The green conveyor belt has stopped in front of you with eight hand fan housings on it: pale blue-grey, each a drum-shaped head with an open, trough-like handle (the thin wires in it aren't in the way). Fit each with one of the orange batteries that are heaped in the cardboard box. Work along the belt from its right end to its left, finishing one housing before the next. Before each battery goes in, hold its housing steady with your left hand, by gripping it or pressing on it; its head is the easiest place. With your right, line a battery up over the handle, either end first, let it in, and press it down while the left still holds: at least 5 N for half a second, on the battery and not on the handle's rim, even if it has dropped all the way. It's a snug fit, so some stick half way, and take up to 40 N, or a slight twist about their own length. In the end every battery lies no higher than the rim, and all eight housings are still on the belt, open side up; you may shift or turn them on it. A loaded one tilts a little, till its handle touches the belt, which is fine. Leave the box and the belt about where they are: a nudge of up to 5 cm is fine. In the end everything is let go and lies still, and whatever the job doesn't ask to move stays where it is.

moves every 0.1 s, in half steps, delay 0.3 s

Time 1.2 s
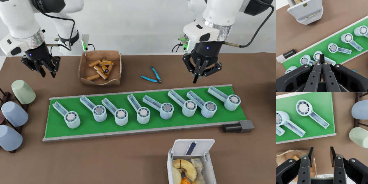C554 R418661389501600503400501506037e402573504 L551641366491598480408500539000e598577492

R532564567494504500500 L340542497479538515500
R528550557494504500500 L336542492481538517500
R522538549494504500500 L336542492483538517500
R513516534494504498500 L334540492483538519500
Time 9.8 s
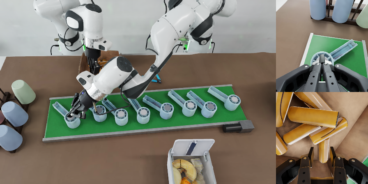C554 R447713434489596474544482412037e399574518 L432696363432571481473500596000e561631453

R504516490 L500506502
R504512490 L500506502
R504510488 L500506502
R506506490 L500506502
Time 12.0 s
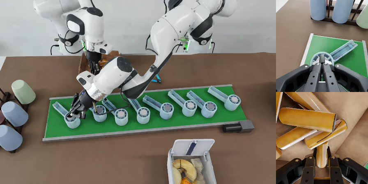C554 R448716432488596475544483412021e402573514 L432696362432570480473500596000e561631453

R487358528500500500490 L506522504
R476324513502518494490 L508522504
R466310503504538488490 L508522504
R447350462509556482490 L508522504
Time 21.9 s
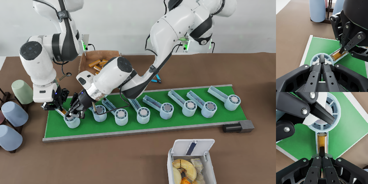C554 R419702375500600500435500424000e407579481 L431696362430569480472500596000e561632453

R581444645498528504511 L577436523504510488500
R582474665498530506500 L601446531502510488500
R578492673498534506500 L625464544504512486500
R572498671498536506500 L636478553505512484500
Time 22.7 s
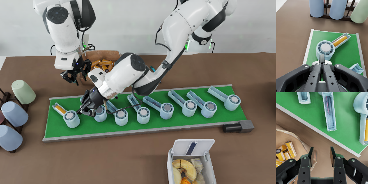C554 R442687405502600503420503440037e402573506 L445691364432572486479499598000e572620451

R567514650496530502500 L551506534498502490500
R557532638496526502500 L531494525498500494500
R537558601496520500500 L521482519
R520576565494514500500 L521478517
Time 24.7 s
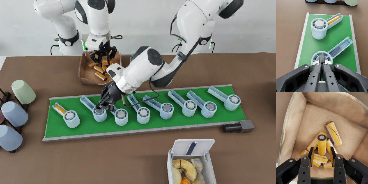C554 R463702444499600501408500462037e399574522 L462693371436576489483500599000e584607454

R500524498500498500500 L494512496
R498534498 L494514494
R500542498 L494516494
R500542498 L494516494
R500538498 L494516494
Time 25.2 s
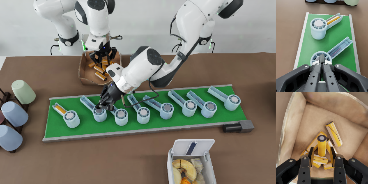C554 R463703443500600501408500462037e399574521 L462693372436576489483500599000e584607454

R498526498 L494516494
R498514498 L494516494
R498504498 L494512494
R498500496 L494510494
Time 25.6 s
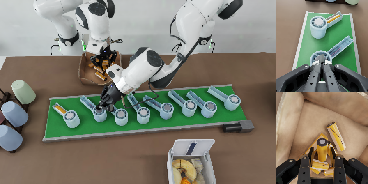C554 R463709444500600501408500462037e402573517 L462695372436576489483499598000e583608454

R498498496 L496508494
R498498496 L496508494
R498498496 L496508494
R498498498 L496508494
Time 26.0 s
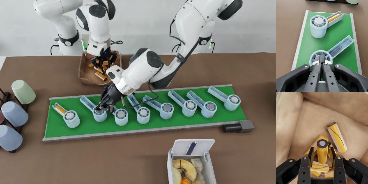C554 R463710444500600502408500462037e403573516 L462696372436576489482499598000e583608453

L496508494
L496508496
L496508496
L498508498
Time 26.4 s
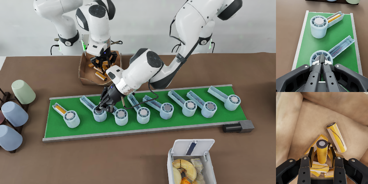C554 R463710444500600502408500462037e403573516 L462696371436576489482499598000e583609453

L498508500
L500508502
L500508502
L502506504
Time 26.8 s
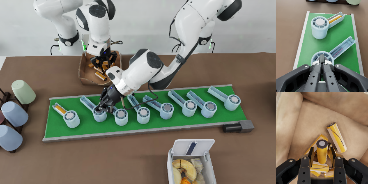C554 R463710444500600501408500461037e403573516 L461696371436576488482500598000e583609453

L502506504
L502506504
L502506504
R500498498500498500463 L502510504
R500498498500498500463 L502512504
R500498498500498500464 L504514504
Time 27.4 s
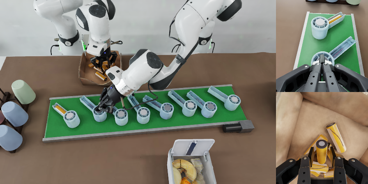C554 R463710444499600501408500461037e403573516 L461696371436576488483500598000e583609453

R500498500502498500479 L504516504
R500476500502498500479 L504518504
R500452500502500500479 L506520504
R498408498 L506520504
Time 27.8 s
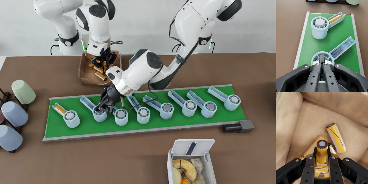C554 R463710443499600501408500461021e403573516 L461696371436576488483500598000e583609453

R494368496 L506520504
R483356463498492498490 L506520504
R472358433498482496490 L506520504
R458400394498472496490 L506520504
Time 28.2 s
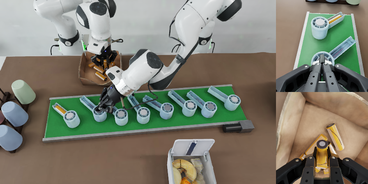C554 R463704443498600502408499460021e401574518 L461696371436576488483500598000e583609453

R453442366500466498490 L506520504
R451476350504462500490 L506520504
R457498342506460500490 L506520504
R464508337508460502490 L506520506
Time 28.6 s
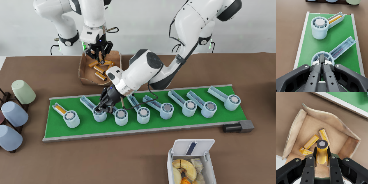C554 R459684432500600499413499451021e397575524 L461696371436576488483500599000e583609453

R468510333508462502490 L506520504
R477524339506472502490 L506520506
R485536347506480502490 L506520506
R502558380506488504490 L506520506
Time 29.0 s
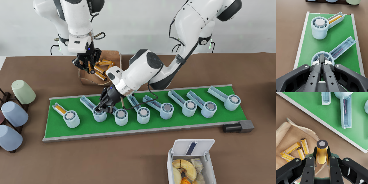C554 R450679410501600497425499434021e400573513 L461696371436576488483500599000e583609453

R517572407506494504490 L506520506
R526572437504496502490 L506520506
R527564459 L506520506
R523542477 L506520506
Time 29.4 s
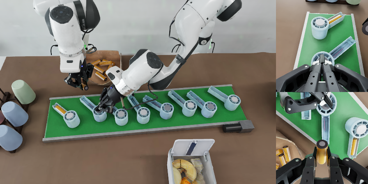C554 R446682389501600499432500427021e406574496 L461696370435576488483500598000e583609453

R518524489 L506520506
R516512493 L506520506
R516508497 L506520506
R514510496 L506520506
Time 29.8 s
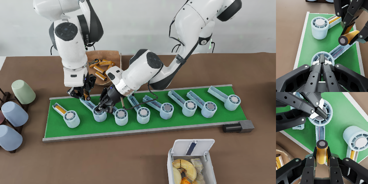C554 R448690383499600500432500426021e410577487 L461696370435576488483500598000e583609453

R514512498 L506520506
R512512498 L506520506
R508510498 L506520506
R504506498 L506520506
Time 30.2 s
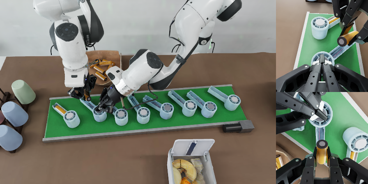C554 R449690383500600500433499426021e410577486 L461696370435576488483500598000e583609453

L506520506
L506520506
L506520506
L506520506
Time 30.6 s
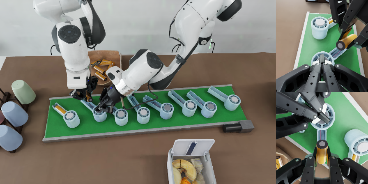C554 R450692383499600500433500425021e411577485 L461696370435576488483500598000e583609453

L506520506
L506520506
L506520506
L506520506
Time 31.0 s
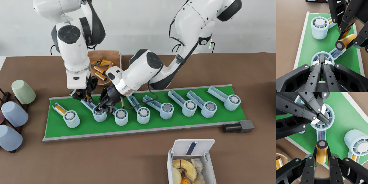C554 R450692382500600500433500426021e411578485 L461696370435576488483500598000e583609453

L506520506
L506520506
R500504502 L506520506
R500510500 L506520506
R500516500 L506520506
R500524502 L506520506
R500528502 L506520506
R500530502 L506520506
R500526502 L506520506
R500522504 L506520506
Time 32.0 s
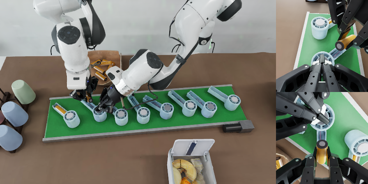C554 R450693382500600500433500426021e411578485 L461696370435576488483500598000e583609453

R498516504 L506520506
R498512504 L506520506
R498510504500500500514 L506520506
R498510504500500500507 L506520506
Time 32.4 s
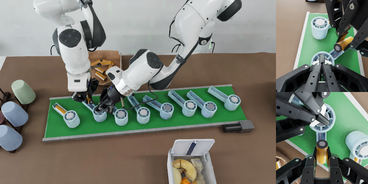C554 R450695382500600500433500426021e412578483 L461696370435576488483500598000e583609453

R498510504500500500507 L506520506
R498508504 L506520506
R498506504 L506520506
R500502502 L506520506
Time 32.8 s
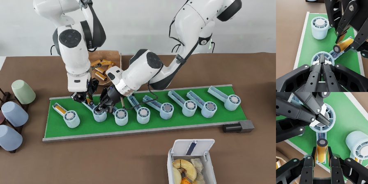C554 R450695382500600500433500426027e412578483 L461696370435575488483500598000e583609453

R494498506 L506520506
R490496510 L506520506
R490496510 L506520506
R492494510 L506520506
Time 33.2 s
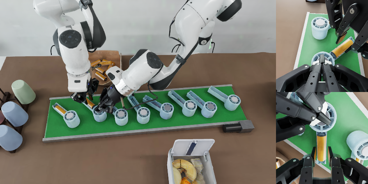C554 R450696383500600500433500426028e412578483 L461696370435575488483501598000e583609453

R494494508500500500472 L506520506
R496494508500500500472 L506520506
R496502506498500500472 L506520506
R496512506498500500488 L506520506
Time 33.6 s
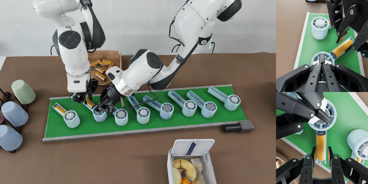C554 R449697383500600501432500426028e412578483 L461696370435575488483501598000e583610453

R496518506 L506520506
R496522504 L506520506
R496524506 L506520506
R496528506 L506520506
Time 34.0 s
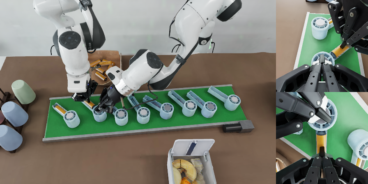C554 R449698383500600500432500426000e412578483 L461696370435575488483501598000e583610453

R496534506 L508520506
R496540506 L508520506
R496544504 L508522506
R496548504 L508522504
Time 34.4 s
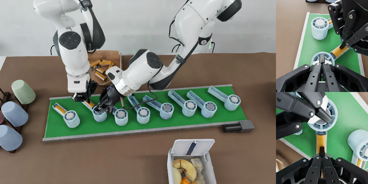C554 R449699383500600500432500426000e412578483 L461696370435575488483501598000e583610453

R496554506 L510522504
R496560508 L510522504
R496564510 L512524504
R498568510 L514524502
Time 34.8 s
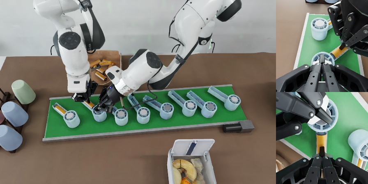C554 R449699383500600499432500426000e412578483 L460696371435575488483501599000e583610453

R498566510 L516526501
R498566510 L516526501
R498548506 L516526501
R502516498 L516524505
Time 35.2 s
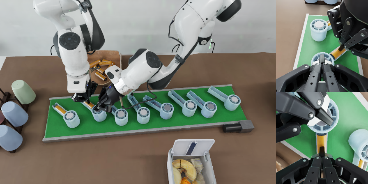C554 R449701384501600499432499427000e412578483 L459695371435575488483501599000e583610452

R502510496 L522526503504500496500
R502510496 L522526505504500496500
R504510496 L522526505504500496500
R504512498 L522526505504500496500
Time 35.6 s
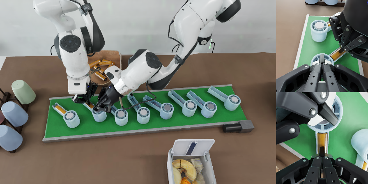C554 R448704384501600499432499427000e412579482 L459695371434574488483501598000e582610452

R502512498 L522526505504500496500
R502512498 L522526505504500494500
R502512498 L522526505504500494500
R502512498 L522526505504500494500
R502512498 L522526505504500494500
R502512498 L522526505504500494500
R502512498 L522526505504500494500
R502512498 L522526505504500494500
R502512498 L522526505504500494500
R502488498 L522526505504500494500
R502462498 L522526505504500494500
R503422518506498502528 L522500505504502494500
R503384540506498502528 L520474509504502494500
R503384590506496506528 L540452507504506494500
R501396634506494508515 L566432500504506494500
